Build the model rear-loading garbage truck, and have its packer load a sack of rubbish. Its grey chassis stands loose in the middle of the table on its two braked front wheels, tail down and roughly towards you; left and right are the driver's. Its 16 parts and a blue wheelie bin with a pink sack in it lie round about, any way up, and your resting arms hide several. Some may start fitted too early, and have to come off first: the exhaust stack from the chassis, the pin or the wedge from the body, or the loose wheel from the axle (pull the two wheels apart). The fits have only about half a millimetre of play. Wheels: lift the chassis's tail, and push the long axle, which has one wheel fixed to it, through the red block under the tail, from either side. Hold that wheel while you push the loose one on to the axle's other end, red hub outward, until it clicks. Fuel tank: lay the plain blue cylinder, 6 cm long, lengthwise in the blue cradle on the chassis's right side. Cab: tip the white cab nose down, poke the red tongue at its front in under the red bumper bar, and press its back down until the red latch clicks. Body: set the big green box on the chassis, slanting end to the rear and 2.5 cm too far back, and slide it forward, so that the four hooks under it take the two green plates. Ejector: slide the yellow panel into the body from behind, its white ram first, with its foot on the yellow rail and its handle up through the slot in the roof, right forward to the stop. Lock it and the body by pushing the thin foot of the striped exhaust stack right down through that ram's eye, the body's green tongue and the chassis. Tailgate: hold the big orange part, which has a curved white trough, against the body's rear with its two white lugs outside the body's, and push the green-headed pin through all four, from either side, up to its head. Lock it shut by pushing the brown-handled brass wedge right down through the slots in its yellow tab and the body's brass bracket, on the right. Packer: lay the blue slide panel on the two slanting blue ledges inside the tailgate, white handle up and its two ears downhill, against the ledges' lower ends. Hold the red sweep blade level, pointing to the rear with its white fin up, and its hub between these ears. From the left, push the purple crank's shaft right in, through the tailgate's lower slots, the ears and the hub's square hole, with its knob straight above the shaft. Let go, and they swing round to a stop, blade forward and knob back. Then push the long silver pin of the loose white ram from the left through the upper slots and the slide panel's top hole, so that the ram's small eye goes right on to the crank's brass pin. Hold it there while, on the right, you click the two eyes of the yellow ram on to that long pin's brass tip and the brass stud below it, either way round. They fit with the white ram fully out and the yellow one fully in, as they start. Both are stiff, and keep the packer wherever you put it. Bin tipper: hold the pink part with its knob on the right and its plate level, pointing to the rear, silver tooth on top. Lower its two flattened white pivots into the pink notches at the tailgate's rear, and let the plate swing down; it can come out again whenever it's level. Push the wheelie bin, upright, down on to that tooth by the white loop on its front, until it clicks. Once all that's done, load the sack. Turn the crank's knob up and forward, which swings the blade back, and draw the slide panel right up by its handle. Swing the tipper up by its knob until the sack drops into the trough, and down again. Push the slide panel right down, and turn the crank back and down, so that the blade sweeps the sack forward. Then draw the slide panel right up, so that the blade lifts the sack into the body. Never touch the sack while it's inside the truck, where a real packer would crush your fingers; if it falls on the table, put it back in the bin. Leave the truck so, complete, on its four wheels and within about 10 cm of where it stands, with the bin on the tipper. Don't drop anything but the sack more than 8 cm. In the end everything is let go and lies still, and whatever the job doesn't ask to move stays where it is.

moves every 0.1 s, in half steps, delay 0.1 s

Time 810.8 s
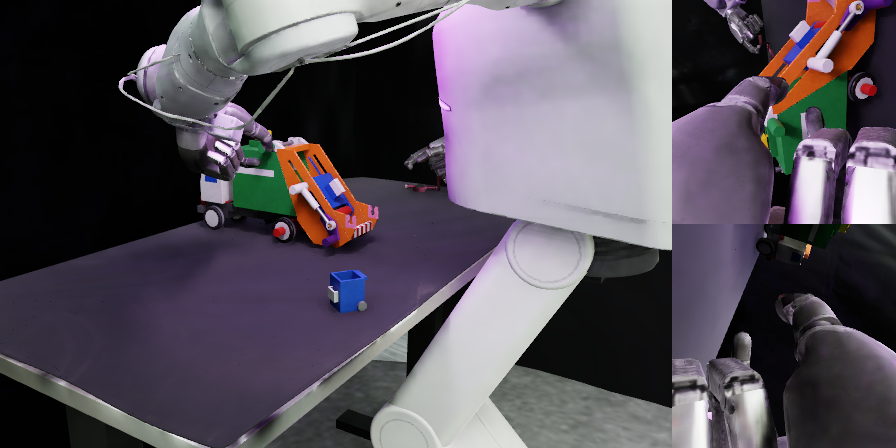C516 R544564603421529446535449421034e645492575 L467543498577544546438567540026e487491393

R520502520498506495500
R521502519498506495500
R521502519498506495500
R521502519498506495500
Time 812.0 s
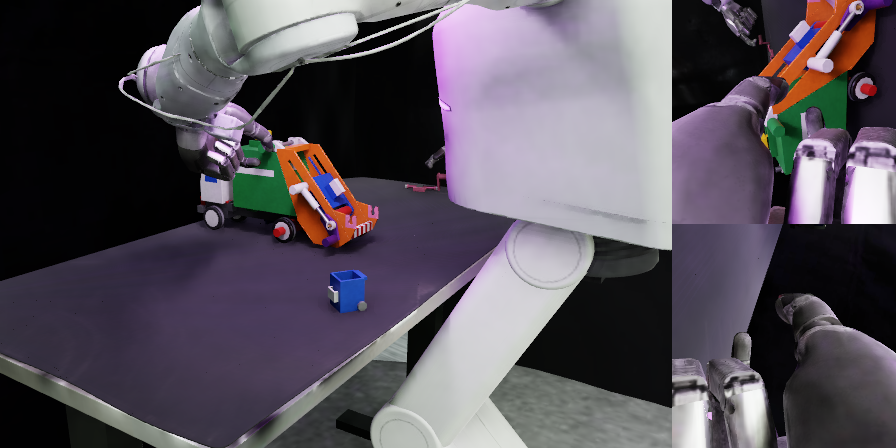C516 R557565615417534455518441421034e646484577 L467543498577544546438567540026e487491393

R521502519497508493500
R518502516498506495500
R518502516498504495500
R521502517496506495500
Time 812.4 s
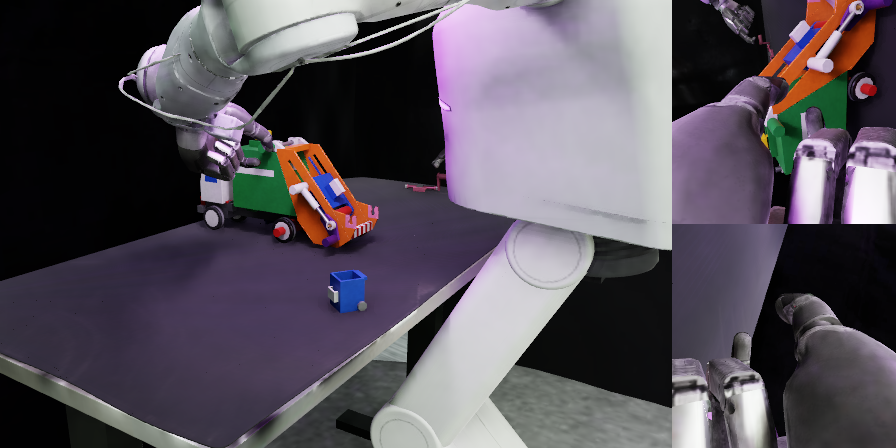C516 R560565619417537459512439422034e647481577 L467543498577544546438567540026e487491393

R521502519496506495500
R521502519498506495500
R521502519498508495500
R521502519498508495500
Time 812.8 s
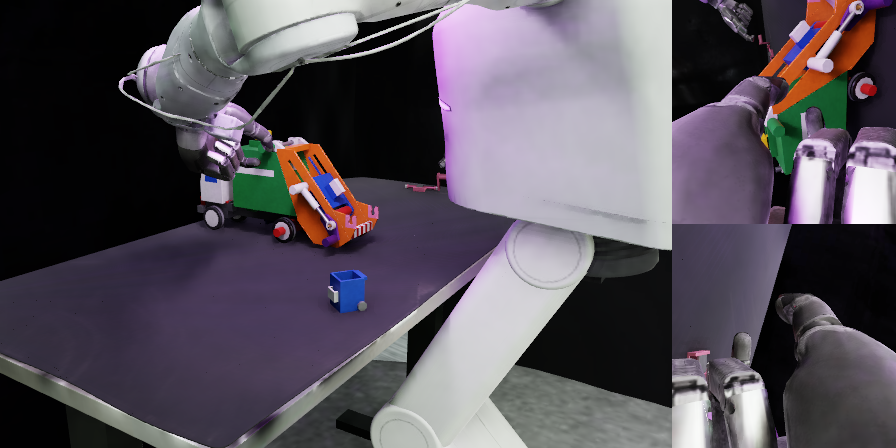C516 R565565623416539462506436423034e647480577 L467543498577544546438567540026e487491393

R521502519498506495500
R518502516496504495500
R518502516496506495500
R520502520498506495500
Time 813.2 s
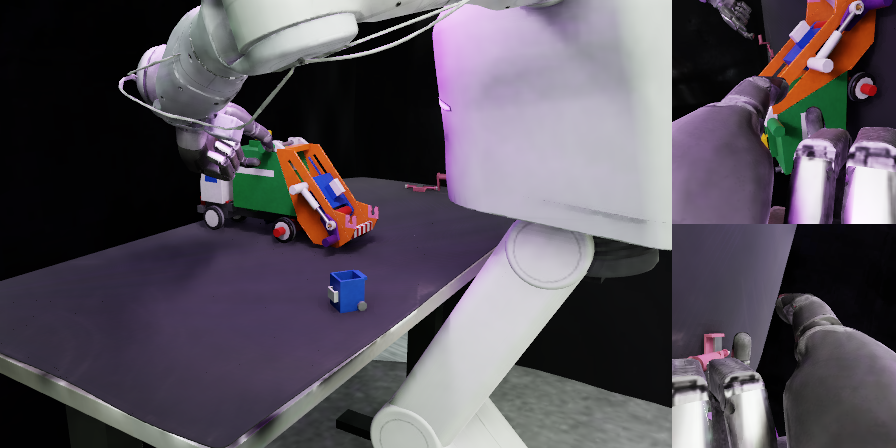C516 R569566627416540465500434424034e647478577 L467543498577544546438567540026e487491393

R521502519498506495500
R521502519496508495500
R521502519498506495500
R521502519498506495500
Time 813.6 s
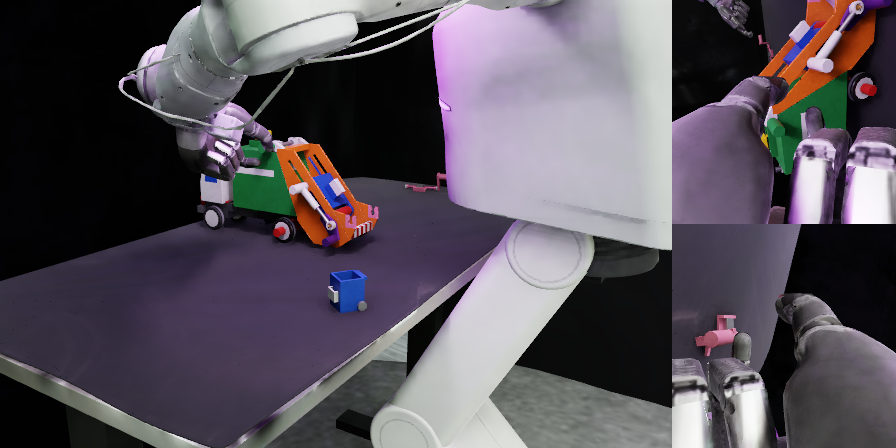C516 R573566631416543468494433426034e646477577 L467543498577544546438567540026e487491393

R521502519495508493500
R518502516496506495500
R518502516498506495500
R519502518498506495500
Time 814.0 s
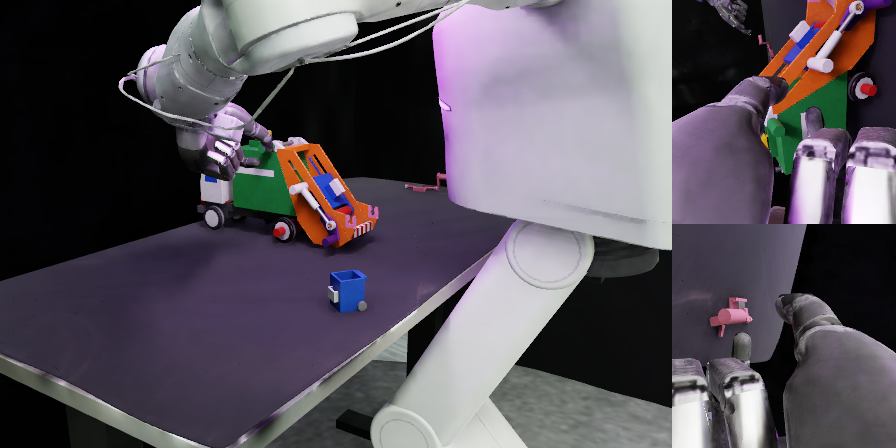C516 R577566635416545471488432428034e646476578 L467543498577544546438567540026e487491393

R520502520498506495500
R520504520496508495500
R520504520496508495500
R517504519496506495500
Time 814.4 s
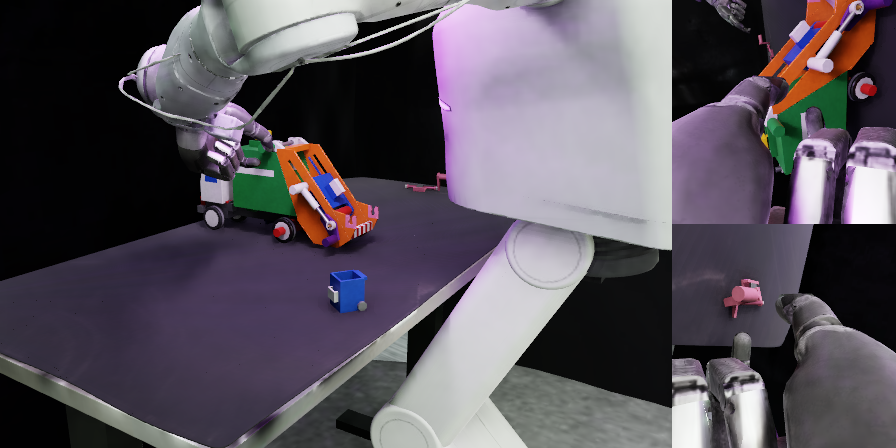C516 R582567639416548474481431431034e646476578 L467543498577544546438567540026e487491393

R516502517496506495500
R512502512498506495500
R498506505
R487510501
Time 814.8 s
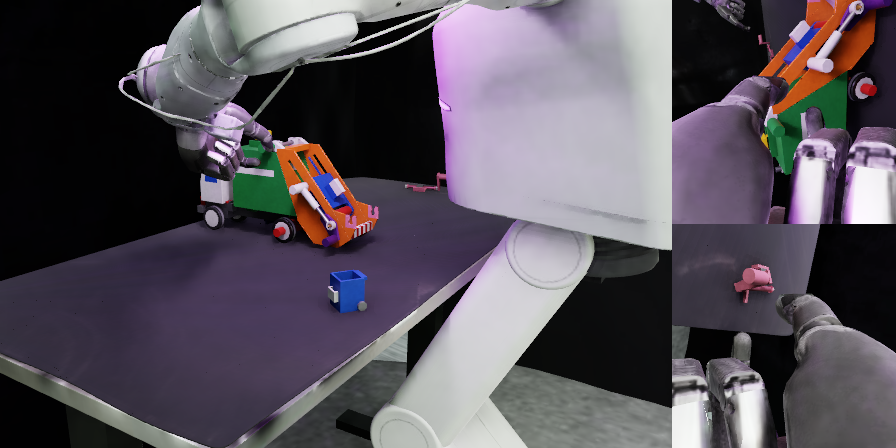C516 R584568642417550476477430433034e646477577 L467543498577544546438567540026e487491393

R486512498
R488510499
R488508499
R490508498
